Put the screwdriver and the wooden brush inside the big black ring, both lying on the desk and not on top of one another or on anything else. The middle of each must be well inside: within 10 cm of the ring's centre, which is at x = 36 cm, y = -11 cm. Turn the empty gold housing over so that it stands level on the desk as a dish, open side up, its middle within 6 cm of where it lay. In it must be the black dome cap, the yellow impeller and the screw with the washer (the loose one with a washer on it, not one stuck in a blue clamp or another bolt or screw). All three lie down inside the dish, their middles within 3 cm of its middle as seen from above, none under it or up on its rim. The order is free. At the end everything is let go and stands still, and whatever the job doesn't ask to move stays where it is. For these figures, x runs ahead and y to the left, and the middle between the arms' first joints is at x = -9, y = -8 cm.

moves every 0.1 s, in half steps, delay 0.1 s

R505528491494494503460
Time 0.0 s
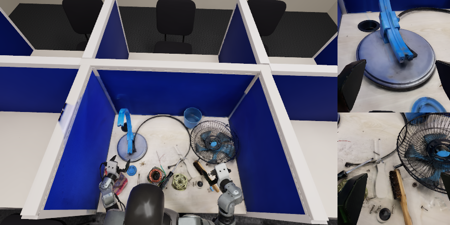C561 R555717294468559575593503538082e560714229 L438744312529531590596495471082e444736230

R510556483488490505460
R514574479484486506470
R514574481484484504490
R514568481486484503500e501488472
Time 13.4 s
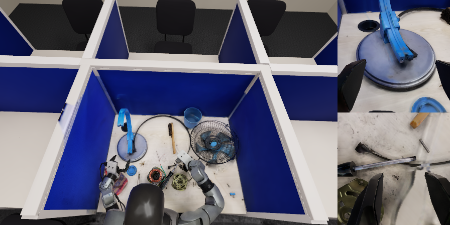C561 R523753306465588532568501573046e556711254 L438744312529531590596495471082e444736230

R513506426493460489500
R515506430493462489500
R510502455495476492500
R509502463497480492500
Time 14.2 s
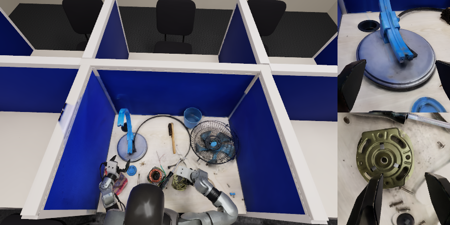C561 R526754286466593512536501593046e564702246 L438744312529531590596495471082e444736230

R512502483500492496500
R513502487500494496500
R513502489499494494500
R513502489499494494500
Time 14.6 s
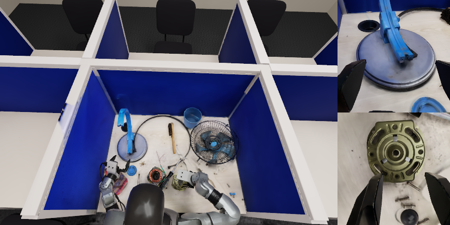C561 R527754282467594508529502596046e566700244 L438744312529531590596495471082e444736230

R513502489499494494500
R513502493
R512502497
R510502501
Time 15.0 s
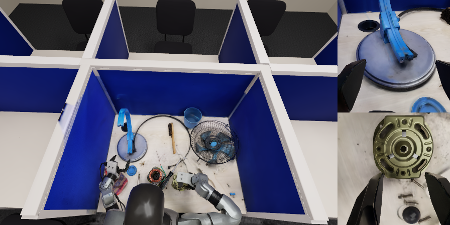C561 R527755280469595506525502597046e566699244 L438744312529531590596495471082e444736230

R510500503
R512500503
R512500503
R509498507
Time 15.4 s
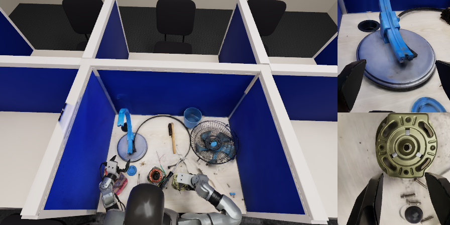C561 R527755279469595505524503597046e566699243 L438744312529531590596495471082e444736230

R507498507
R504500504
hold
hold
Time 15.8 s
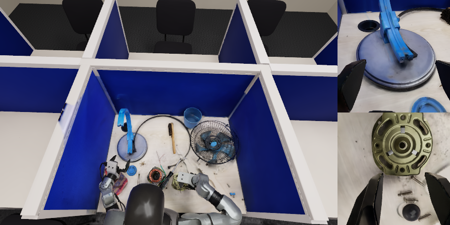C561 R528755280470595507526501597046e566699243 L438744312529531590596495471082e444736230

hold
R498506500500500500536
R496510500500500500536
R494512499498500500522
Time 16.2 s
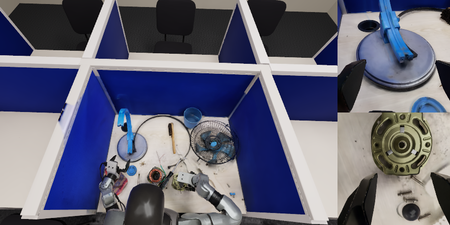C561 R528755280470595507526501597068e566699243 L438744312529531590596495471082e444736230

R492514499
R490514501
R490514501
R492514501
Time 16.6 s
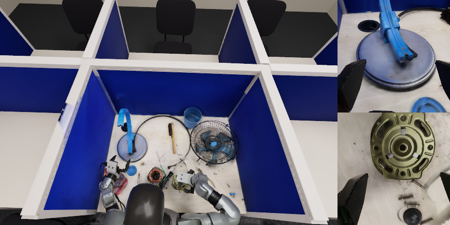C561 R527757280470595506526502596081e565701244 L438744312529531590596495471082e444736230

R492514501
R492514501
R488512501
R488512501
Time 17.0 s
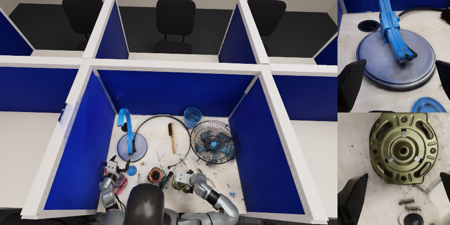C561 R526759281470595506526502596081e565702245 L438744312529531590596495471082e444736230

R486510501
R486508501
R484506502
R484506502
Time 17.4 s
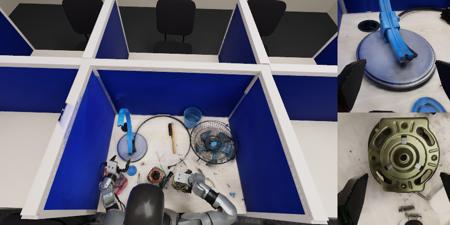C561 R525761281470595506526502596081e564704246 L438744312529531590596495471082e444736230

R484506502
R484506502
R484504502
R486508501
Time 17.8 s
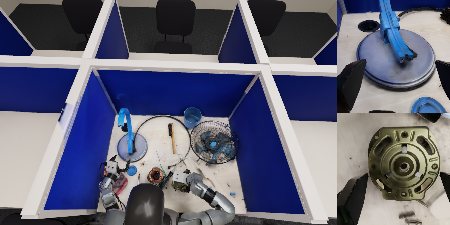C561 R522761282470595506526502596081e562706247 L438744312529531590596495471082e444736230

R486510501
R488510501
R490512501
R490514501
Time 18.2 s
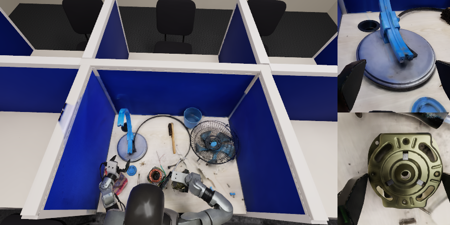C561 R521763282470595506527502596081e561707249 L438744312529531590596495471082e444736230

R488512501
R490508501
R492504499
R494502499
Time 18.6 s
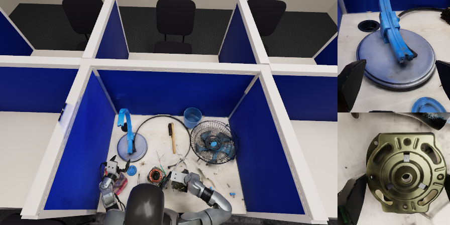C561 R521765282471595506527502596081e560708249 L438744312529531590596495471082e444736230

R492500499
R492500499
R492500499
R494500499
R496500498
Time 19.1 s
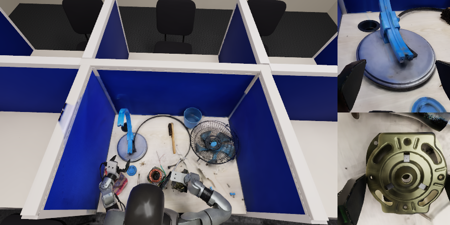C561 R520765282471595506526502596081e560709249 L438744312529531590596495471082e444736230

hold
hold
hold
hold
R498498500500498500460 L500500500500500500460
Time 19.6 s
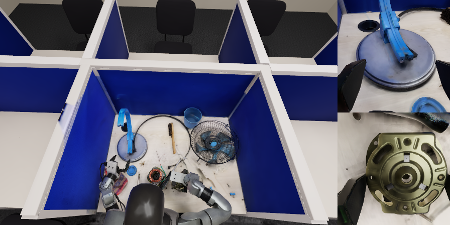C561 R520765282470595506526502597081e560709249 L438744312529531590596495471082e444736230

R500498500500500500460 L500500500500500500460
R500500500500500500460 L500500500500500500460
R500500502502500500460 L500500500500500500475
R500500502500500500460 L500500500500500500487
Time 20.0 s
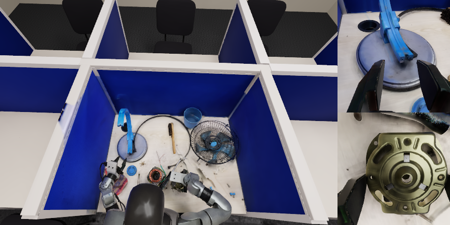C561 R519765282470595506525502597081e560709249 L438744312529531590596495471037e444736230

hold
hold
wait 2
R508470497 L512494497497506492500
R513440493 L522490494494514484500
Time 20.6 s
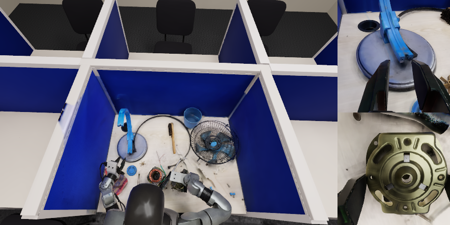C561 R520764282470595506525502597081e561708249 L438744312529531590596494471025e444736230

R513436491 L524488494496514484500
R498438496507496515490 L531482493494520478500
R490436503516494525490 L541478490493526471500
R481440514525488534490 L551476487491532465500
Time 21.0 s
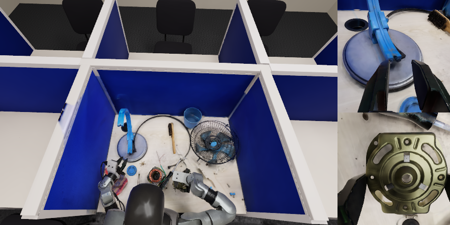C561 R522755282468594509525500597081e564704246 L442742311541531586591484463025e442736231

R472448521528486540490 L553476483489532465500
R472458523530486539490 L553476483489532465500
R474458527530488539490 L553476483486532463500
R476458526530488539490 L553474483486532463500
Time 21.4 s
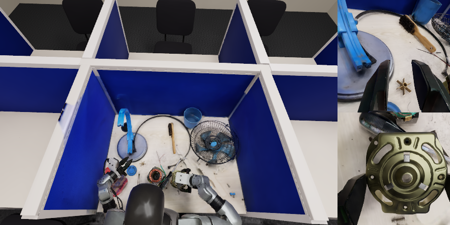C561 R518748283447583518519491598081e566702237 L451738309561525575578464448025e440735236

R474458525530488539490 L552474481486532463500
R476458520530488539490 L552472479486532463500
R478460518528488540490 L554470479484532463500
R479462516528488540490 L556470479485532465500
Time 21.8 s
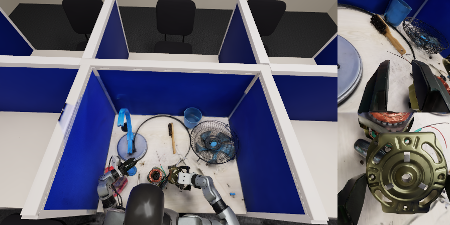C561 R514742287430567526517480596081e565705232 L459734307576517562561448440025e438735240

R479462516528488538490 L556468479485532465500
R479462512528486538490 L556468477484532463500
R481462514528486538490 L558466476484532463500
R481462514526488540490 L560464474482534464500
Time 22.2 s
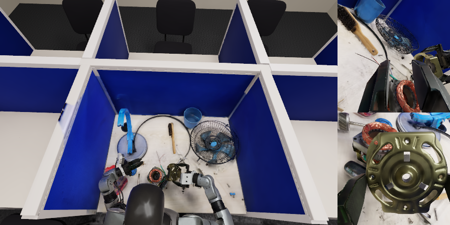C561 R510736290414542530516466593081e561712231 L469728303589503545535431436025e440735245

R481462512526488540490 L560462474484534463500
R481462508524486540490 L560460474482534464500
R481462508524486540490 L560462474483532465500
R488474505515492529490 L540472480488524477500e509498513
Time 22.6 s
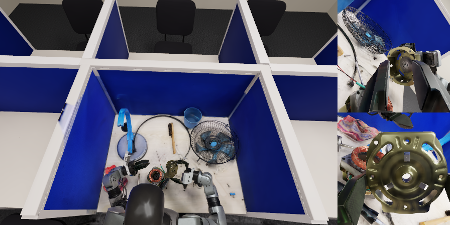C561 R506730293405517528517455587081e556719235 L479721300595487529508421439025e443735250

R490478503514494525490 L535476483490520481500e505498510
R490478503512494523490 L533474483492520481500
R488474505514492525490 L535472485492520479500
R494480503510494519490 L529478487492516483500
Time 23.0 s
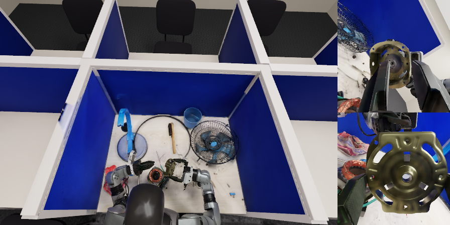C561 R504726295403501524520449584081e551722238 L485718298596478519492417444025e446734252

R494484503508496517490 L523482490495514486500
R494486501507496515490 L519484490495512488500
R494486501507496513490 L517484490497512488500
R496486500505496514490 L517482490497510488500
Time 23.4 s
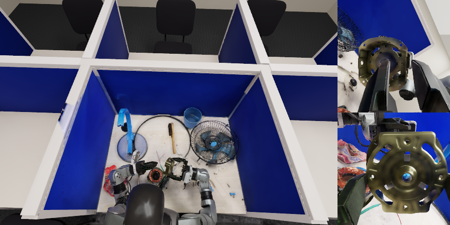C561 R503724295403492522522446581081e549724241 L489716296595472514483416448025e448734253

R496486500505496514490 L517484492497510488500
R496486502505496514490 L515484493497510490500e494498503
R496488500505496512490 L513486493497510492500e488498501
R498490500503498508490 L509484493499506492500
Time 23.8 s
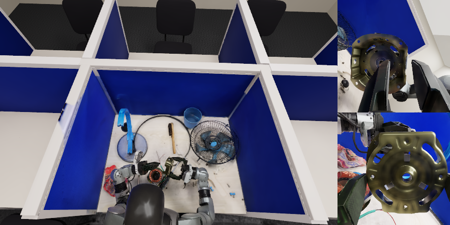C561 R502723296403487520524444580081e547725243 L491714295594469511478416451025e448734253

R498492498e508494503 L506488495499504494500
R498492498e510494501 L502492498
R498492498 L502494498
R500492500 L502494498
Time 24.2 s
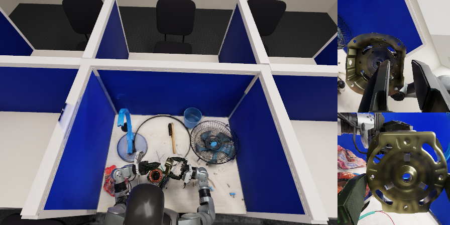C561 R502723296403486519524444579081e547724244 L492714295594467510476416452025e448734253

R500494500 L502494498
L502494498
L500496498
hold
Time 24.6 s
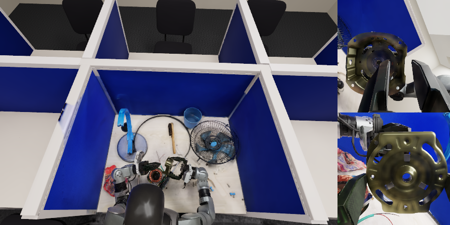C561 R502722296403484519525445580081e547724244 L492713295594466509475416452025e448734253

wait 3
L506498497502500498500
L509496493
L513494491
L515496491502498500500
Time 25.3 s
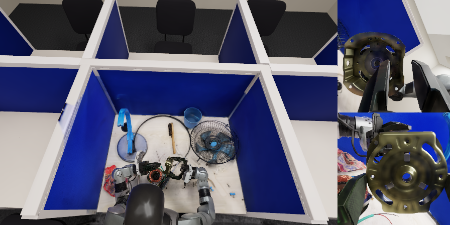C561 R502722296403484519525445579081e547724244 L493712294593465509473417451025e448734253

L513496489e491504487
L513498491504498500500e483504486
L515492489
L513494493
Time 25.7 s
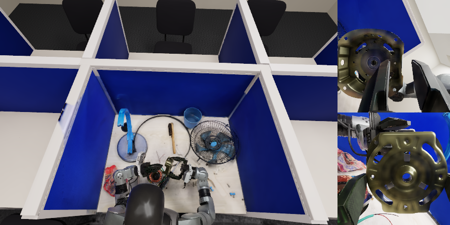C561 R502722296403484519525445579081e547724244 L495712292593465508474418450025e447735251

L513496493
L513498493e489502491
L517498492e485502491
L515498493
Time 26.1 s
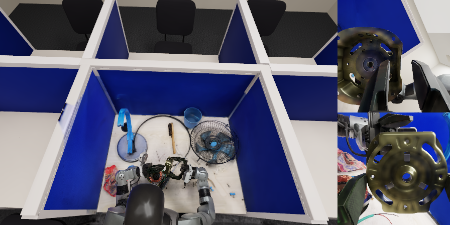C561 R502722296403484519525445579081e547724244 L497711291593465508474418449025e448735250

L518496494
L517498492
L517496492
L514498495e493500495
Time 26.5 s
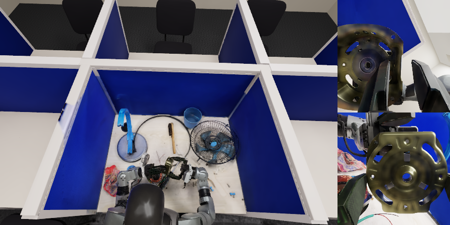C561 R502722296403484519525445579081e547724244 L500711290593465508473418449025e447735249

L508500497e490500497
L504500498
hold
hold
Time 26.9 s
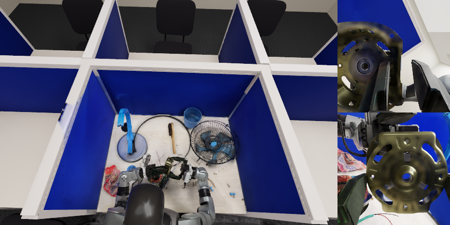C561 R502722296403484519525445579081e547724244 L502711289593465508473418449025e446735249

hold
L500500500502500500475
L500500500502500500475
L500500500502500500488
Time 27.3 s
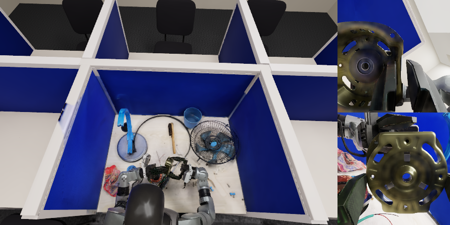C561 R502722296403484519525444579081e547724244 L502711290593465508474418449007e446735249

hold
hold
hold
hold
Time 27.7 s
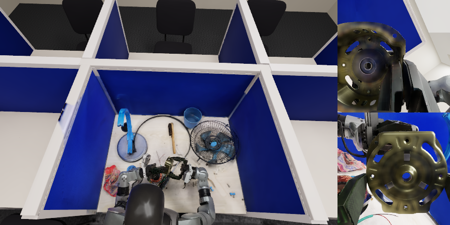C561 R502722296403484519525444579081e547724244 L501711290593465509474418449003e446735249

hold
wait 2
R500502500498500500514
hold
hold
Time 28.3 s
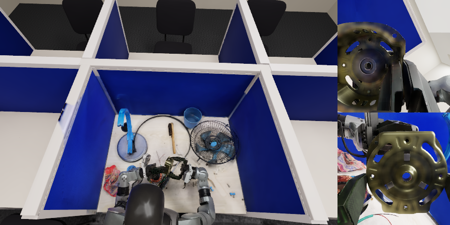C561 R502722296403484519525445579081e547724244 L502711290593465508473419448003e446735249

hold
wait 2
R527496489
R556494479
R556492479
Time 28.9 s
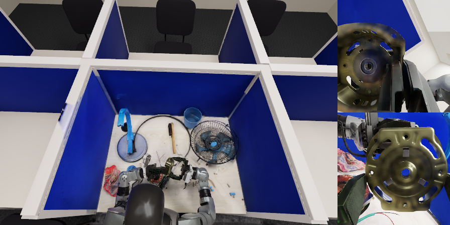C561 R504722295403484519524445580081e548724243 L502711289593465507473419449002e446735249

R562496480496508500500 L504504496507502507498
R570504479490514497500 L509510491513506515498
R567506482489516495500e541468466 L511514489514506517498
R557508489484520496500e539464464 L515520485518508522498
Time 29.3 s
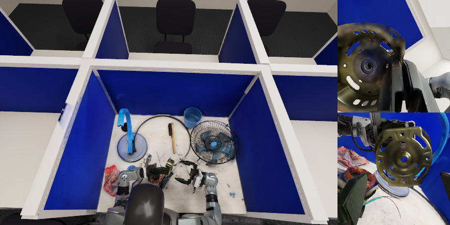C561 R515723291404486525528449581081e553721237 L503711288595468504475420446002e445735250

R553518489476526496500 L516524482525512528498
R555524489469530495500 L518528480529514533498e471484531
R558522492471530493500 L520530478530514535498
R560520494473532493500 L520530478530512535498
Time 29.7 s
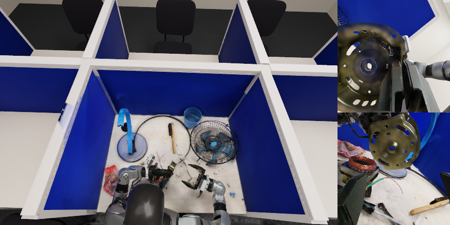C561 R525726288409494541540461583081e559715229 L506715285599485493484425436002e442733254

R560524492471532493500 L520530480530512535498
R562524492471532491500 L518536482530512535498
R562522492471532491500 L516538482531512535498
R564522492471532491500 L517540484531512535498
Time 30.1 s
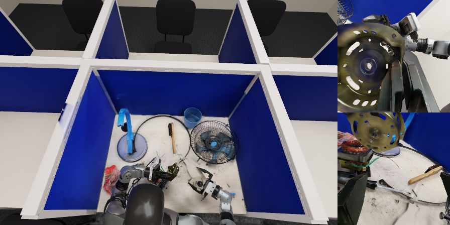C561 R535731286419507558555475580081e562709222 L510719280598507482491435424002e441730260

R564522492471532491500 L515542485531512535498
R564522494471532491500 L515546485531512535498e493476533
R564522492471532493500 L515548485531512535498e495476533
R566524492469532493500 L516548482531512533498
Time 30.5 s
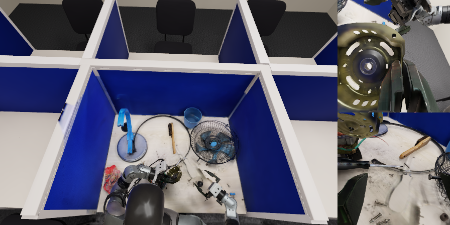C561 R545736284432522570569486571081e564702217 L512726276592531477495450414002e441727265

R566524492469534491500 L516548480531514529498
R566524492469534491500e503466486 L515556485535512531498
R565524490469532491500e501470488 L513560489537512531498
R568524492469532491500 L513564487537512531498
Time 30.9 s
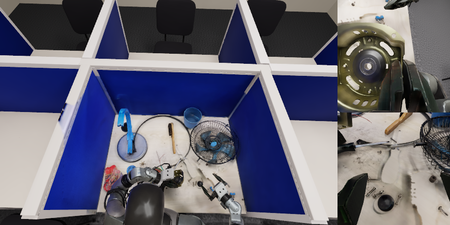C561 R556741282448538576581496558081e565695215 L515735271582552475493465407002e443724270

R567524490469532491500 L513568487537512531498e522484520
R567524488469534491500 L513572489537512529498e526486518
R567524488469534491500 L513572489535512529498
R567524486467532491500 L513574487535512529498
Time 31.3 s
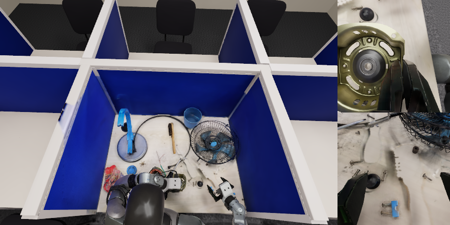C561 R566746280465555576591501541081e565690214 L518746266568570479487483402002e448722273

R569524485469532491500 L511574493537512529498
R569526485467534491500 L504574498535510527498
R569526483469534491500 L500566500531508525498
R551516487477522494500 L499542508524502516498
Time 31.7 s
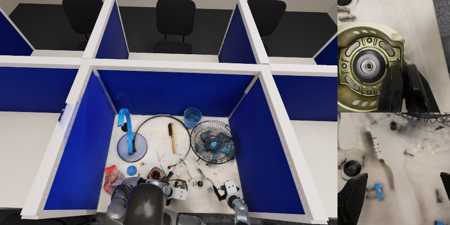C561 R575750278478568570597504526081e567686217 L519757261555582485479496402002e455722272

R547514485479520494500 L501518514515498507498
R543514486481518494500 L502504520508496501498e499488512
R543516486479520494500 L506498516504496498498e499486514
R537512486483516494500 L505498510
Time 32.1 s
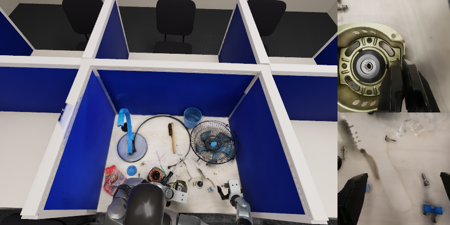C561 R582753276490577562599504511081e567685220 L518763261548587492475504403002e458722272

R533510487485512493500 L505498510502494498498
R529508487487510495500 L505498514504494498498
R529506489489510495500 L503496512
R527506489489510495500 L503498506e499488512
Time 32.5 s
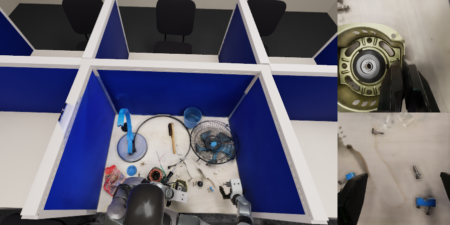C561 R586755275495582557600504504081e568685222 L519763262549587492477504403002e458721273

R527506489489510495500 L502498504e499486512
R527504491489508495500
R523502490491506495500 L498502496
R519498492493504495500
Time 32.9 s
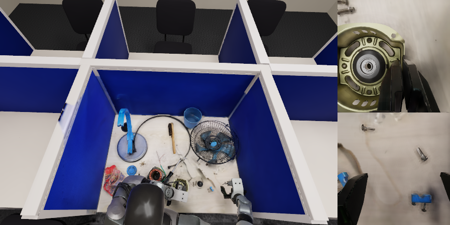C561 R588757275498584554600503499081e568685223 L519762263549587494478505403002e458720274

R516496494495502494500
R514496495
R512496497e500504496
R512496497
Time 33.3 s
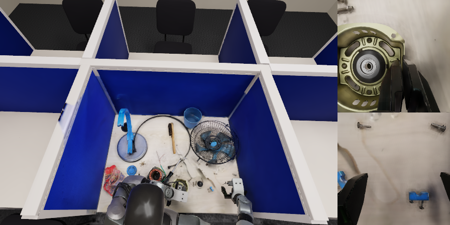C561 R589757274499585552600503497081e568685223 L519763263549587493478505403002e458720274

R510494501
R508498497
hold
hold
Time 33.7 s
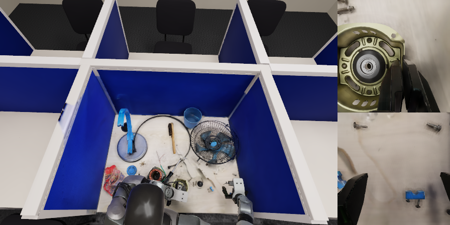C561 R590756274501585552600501497081e568685223 L519763263549587493478505403002e458720274

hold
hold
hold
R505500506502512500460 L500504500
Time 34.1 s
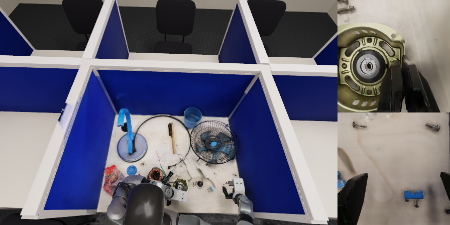C561 R590756274501586552600500497081e568686223 L519763263549587494478505403002e458720274

R507500511506524497460 L500508500
R510500519508536495460 L500508500
R508500525510542495475 L500504500
R510500525510546497487
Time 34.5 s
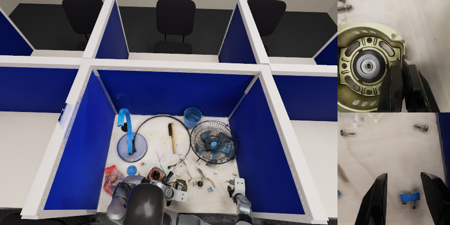C561 R593757275512584553598497483032e568687222 L519763262549587493478505403002e457720274

R510500525510546497500
R510500523508546497500
R508500523508546495500
R508500521508546495500 Le501492508
